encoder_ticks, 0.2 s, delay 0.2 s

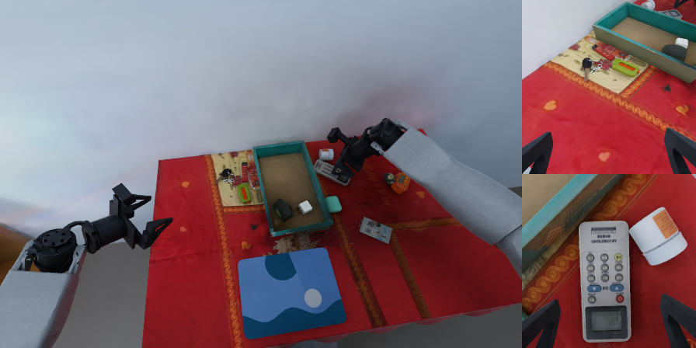R joints -27 -44 40 82 -8 -47 46, 632 -267 69, 26 31 -91, 78 -63 1, 80. L joints -19 39 7 -113 17 25 47, 478 278 188, 55 -67 -50, -77 -63 1, 89. Torso joints -249. Base. Head -8 56. Camera 171 53 775, 54 -7 -84, -13 -99 -1
1738,1551,2500,2980,1961,1513,2576,80,1835,2488,2127,766,2244,2333,2586,89,-249,0,0,2048,1955,2685

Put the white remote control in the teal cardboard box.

1740,1573,2508,2950,1960,1530,2560,81,1835,2488,2127,766,2244,2333,2586,89,-249,0,0,2048,1955,2685
